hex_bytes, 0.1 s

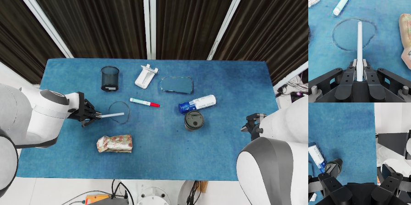R 266 548 95, 0 100 2, -11 2 -99, 85. L -261 827 281, 55 83 8, 16 0 -99, 10. Camera 860, 0 92 39, 100 0 0

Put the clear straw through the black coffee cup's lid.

8008008008008008000058CD81E746851767769FEF
